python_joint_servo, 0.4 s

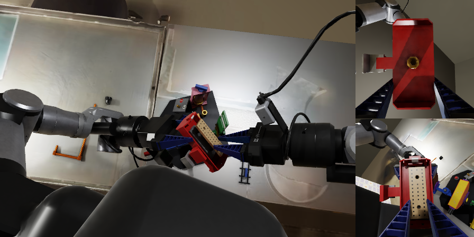R joints -51 -78 53 -112 39 -55 49, 268 -59 349, -17 88 -45, 79 -15 -60, 32. L joints -41 48 -90 -84 38 -77 -139, 273 4 345, 18 -87 47, 78 -17 -61, 70. Camera 140 -1 973, 23 9 -97, 35 -94 0
right.servo_j([-0.893, -1.361, 0.931, -1.963, 0.675, -0.952, 0.858])
right.gripper.move(0.032)
left.servo_j([-0.709, 0.836, -1.570, -1.470, 0.657, -1.350, -2.422])
left.gripper.move(0.070)

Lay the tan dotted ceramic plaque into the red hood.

right.servo_j([-0.883, -1.370, 0.931, -1.981, 0.677, -0.934, 0.860])
right.gripper.move(0.000)
left.servo_j([-0.708, 0.839, -1.570, -1.469, 0.656, -1.346, -2.421])
left.gripper.move(0.030)
